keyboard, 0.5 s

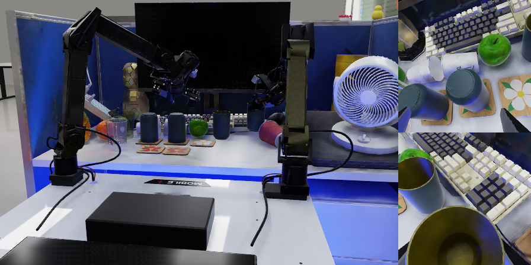R 219 235 1386, -60 57 57, 68 0 73, 69. L -78 190 1287, -1 56 83, 92 32 -21, 86. Camera 362, 0 23 97, 100 0 0

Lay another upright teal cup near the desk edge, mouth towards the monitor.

R> a28 r18 s2 k4 e2 l1 x14 L> d4 f5 s22 i1 e7 j7
